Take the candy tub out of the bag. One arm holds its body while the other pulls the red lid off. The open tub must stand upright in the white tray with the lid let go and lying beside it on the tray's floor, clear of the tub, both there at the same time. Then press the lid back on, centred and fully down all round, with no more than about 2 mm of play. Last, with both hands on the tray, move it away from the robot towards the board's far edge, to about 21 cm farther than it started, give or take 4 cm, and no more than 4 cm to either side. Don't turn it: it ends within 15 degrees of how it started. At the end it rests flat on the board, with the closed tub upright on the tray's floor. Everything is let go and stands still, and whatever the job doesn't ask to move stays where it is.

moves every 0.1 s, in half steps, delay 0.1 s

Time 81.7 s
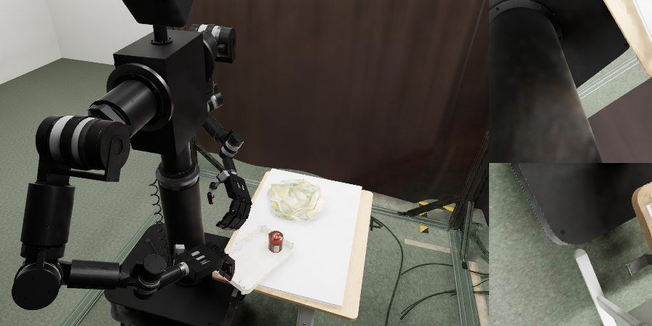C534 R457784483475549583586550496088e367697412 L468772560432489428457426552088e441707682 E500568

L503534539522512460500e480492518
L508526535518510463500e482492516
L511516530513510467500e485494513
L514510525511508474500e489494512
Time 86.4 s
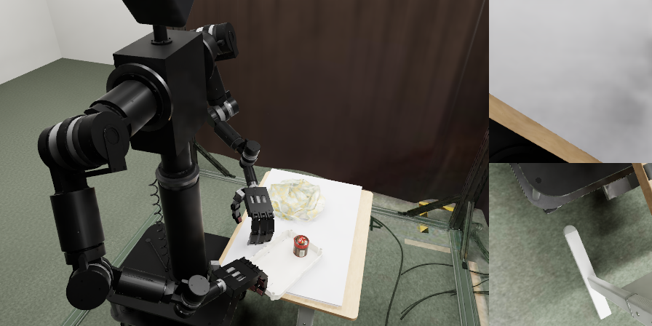C534 R489797476475549583586550496088e398707418 L502792554428536440433440544088e464712665 E500568

R526500490 L526500490
R526500490 L526500490
R527500492 L528500490
R527500492 L528500490
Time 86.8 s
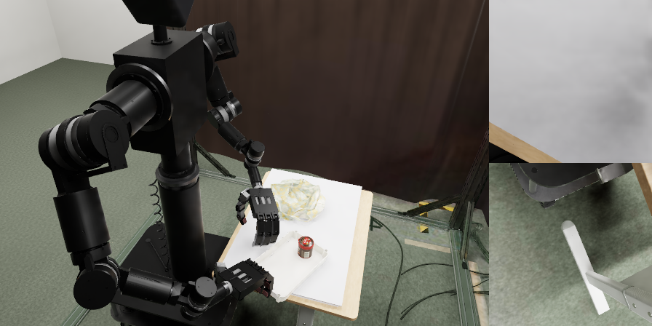C534 R494797474475549583586550496088e403707418 L506793552428536440433441544088e467712663 E500568

R526500490 L526500490
R524500491 L522500491
R515500495 L515500495
R513500496 L515500495
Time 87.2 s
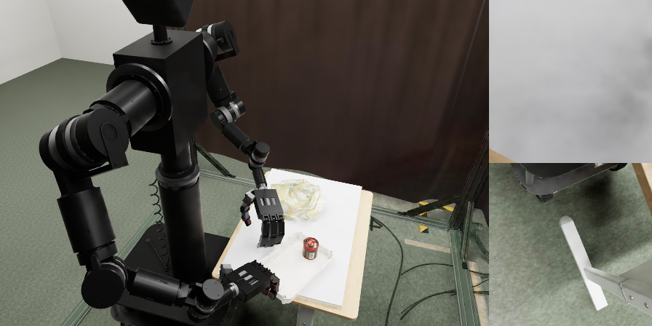C534 R498797472475549583586550496088e408707418 L511792551428536440433441544088e471712660 E500568

R515502495 L517502493
R517502495 L517500493
R515500495 L515500495
R513500496 L513500496
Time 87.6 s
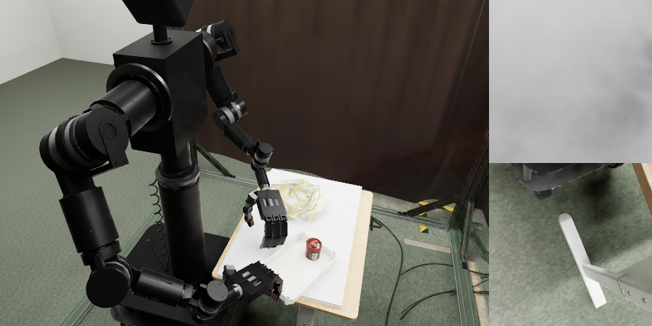C534 R502797471475549583586550496088e411707419 L514793549428536440433441544088e474712658 E500568

R512500497 L512500497
R510500497 L511500495
R510502497 L511502495
R510502497 L510502497
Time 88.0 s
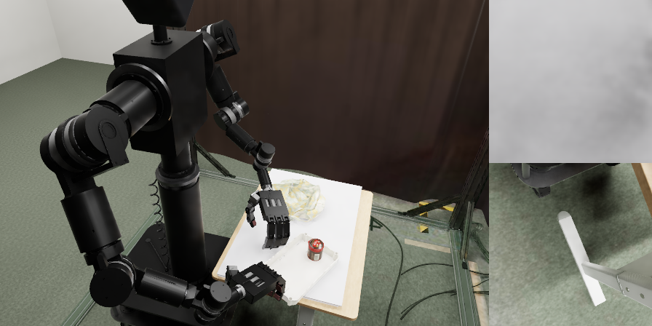C534 R504797471475549583586550496088e413706419 L517793549428536440433441544088e476711657 E500568

R508500498 L508500498
R508500498 L508500498
R506500498 L508500498
R506500498 L506500498
